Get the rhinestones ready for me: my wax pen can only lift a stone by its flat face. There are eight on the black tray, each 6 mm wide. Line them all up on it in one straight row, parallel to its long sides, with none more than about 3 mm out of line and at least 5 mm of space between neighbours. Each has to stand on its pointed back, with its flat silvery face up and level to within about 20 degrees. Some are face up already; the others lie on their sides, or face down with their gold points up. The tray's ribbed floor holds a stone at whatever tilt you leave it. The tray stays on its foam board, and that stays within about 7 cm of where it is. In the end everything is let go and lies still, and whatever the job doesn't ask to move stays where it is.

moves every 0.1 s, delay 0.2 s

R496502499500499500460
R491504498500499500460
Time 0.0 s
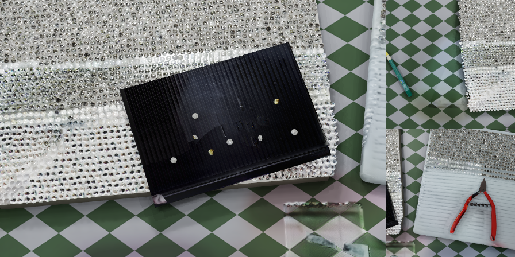C568 R568602316501587549600500500084 L431605316498589546600501503094

R484507496500498500460
R477507494501496500460
R471508492503496499469
R466510491503495499488
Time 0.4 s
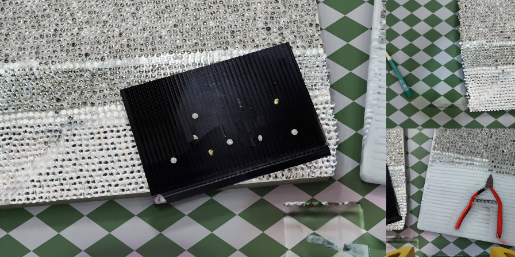C568 R563605315498589546600501503024 L431605316498589546600501503094

R476507493502498499500
R477508494502499500500
R473510494502498499500
R470511492502497500500
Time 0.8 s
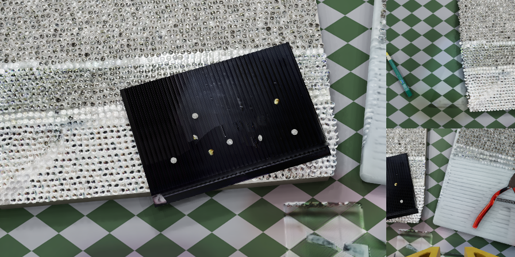C568 R553609313495588546599500510013 L431605316498589546600501503094

R470511492502498500500
R469512492503498500500
R470512493503498500500
R470512493502498500500
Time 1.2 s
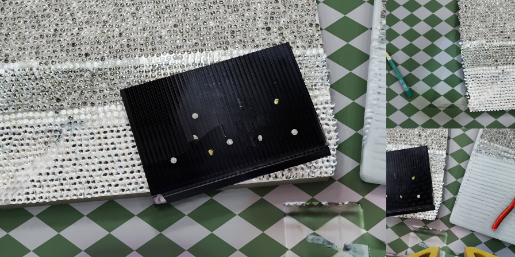C568 R541615310491589545598500519013 L431605316498589546600501503094

R469512493502498500500
R470511493503499500500
R469513494502499500500
R471513495502499500500
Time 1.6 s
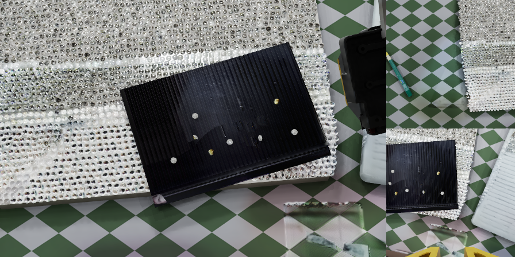C568 R529620307488589545596500526013 L431605316498589546600501503094

R474512497502499499500
R478511497501500499500
R482509499502500499500
R485508500
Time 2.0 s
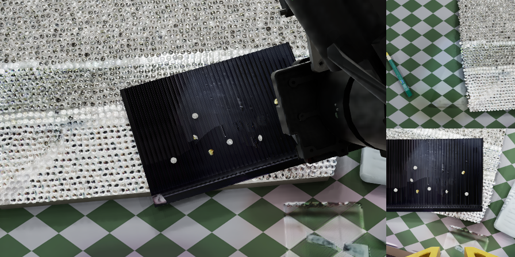C568 R519624304486589544595499531013 L431605316498589546600501503094

R488506500502500500500
R491505500
R492504501
R492504501501500499500
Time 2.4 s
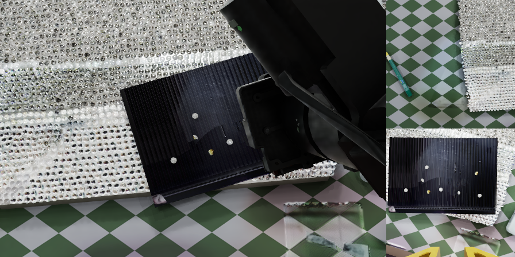C568 R514626304485588545595500532013 L431605316498589546600501503094

R491504501
R491504500501499499500
R492502501
R494501502
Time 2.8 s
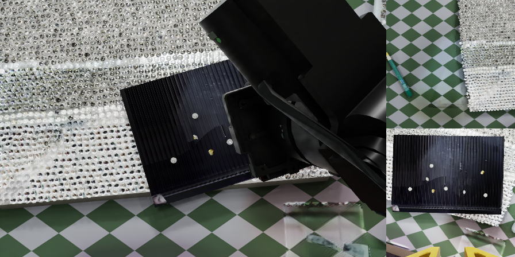C568 R512627303486589544594499533013 L431605316498589546600501503094

R496501502
R498500502
R498500502
R498500503
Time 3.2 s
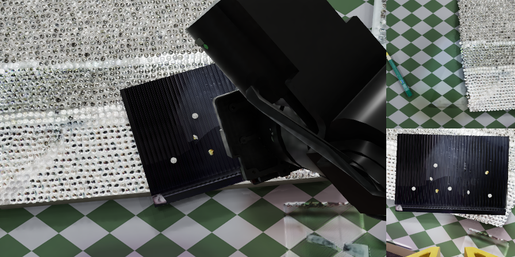C568 R511628303485589543594499534013 L431605316498589546600501503094

R498500503
R499501502
hold
hold
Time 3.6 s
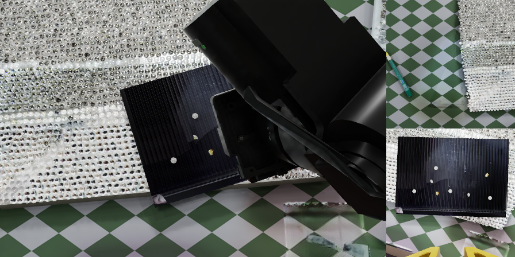C568 R511628303485588545594498533013 L431605316498589546600501503094

hold
hold
R502505502499497500507
R504509504498494499507
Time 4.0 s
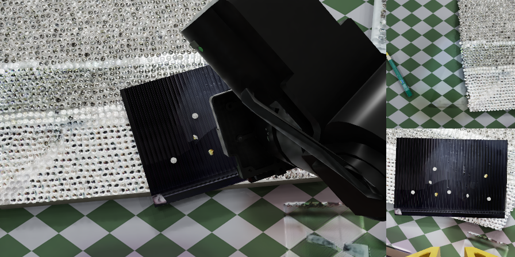C568 R511628304486588545594498533013 L431605316498589546600501503094

R508517507495488498500
R511522510494483498500
R513528511492477496500
R512532510490472496500
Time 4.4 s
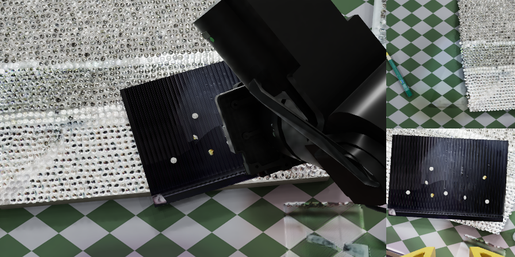C568 R514632307485589543592497538019 L431605316498589546600501503094

R511534511490469496500
R510533511490468496500
R509532510491467496500
R508532511492467497500
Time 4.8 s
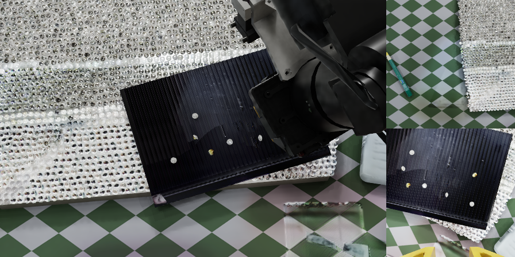C568 R520644312484594529582496557019 L431605316498589546600501503094

R508532511493468497500
R508532511494469497500
R505521506496476499500
R503518505497479499500
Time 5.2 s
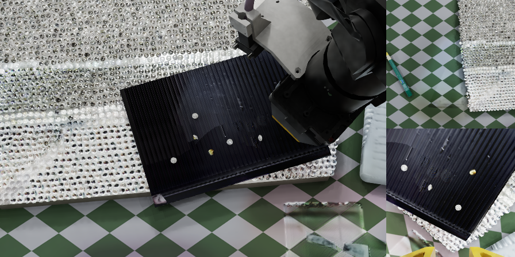C568 R524656316485598515562498578019 L431605316498589546600501503094

R501516505498481500500
R501518505497483499500
R500516502498487500500
R498512501499491501500
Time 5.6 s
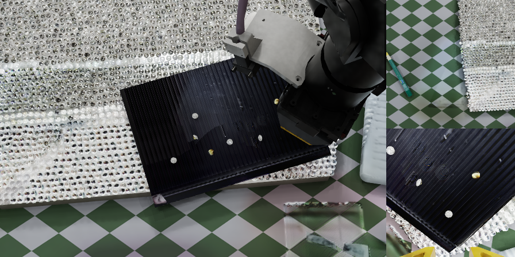C568 R525664317487599508545499589019 L431605316498589546600501503094

R498510499499494502500
R498510497498495501500
R499508497498496501500
R498507498498497502500
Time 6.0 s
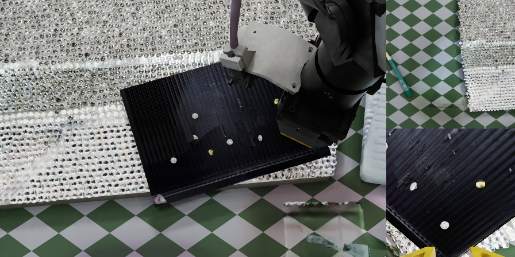C568 R525667318488599508541498591019 L431605316498589546600501503094

R497507498498498502500
R497509497498498502500
R497507496498498502500
R497505496498498502500
